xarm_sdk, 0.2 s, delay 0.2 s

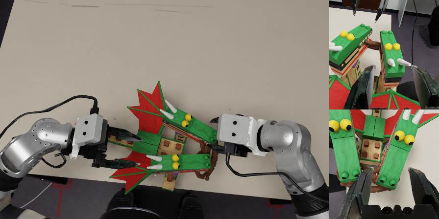R 259 -117 273, 18 66 -73, 98 -7 18, 44. L 203 37 293, -2 -94 -35, -99 -3 12, 44. Camera 99 -30 919, 30 3 -95, 9 -100 0
right.set_servo_cartesian([258.7, -116.5, 273.2, 166.0, -41.5, 95.3])
right.set_gripper_position(452)
left.set_servo_cartesian([202.8, 37.4, 293.2, 160.7, -68.0, -70.5])
left.set_gripper_position(459)

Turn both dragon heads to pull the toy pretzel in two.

right.set_servo_cartesian([270.4, -96.4, 273.5, 178.6, -45.2, 70.1])
right.set_gripper_position(457)
left.set_servo_cartesian([185.6, 36.2, 265.8, 176.7, -73.7, -79.3])
left.set_gripper_position(461)
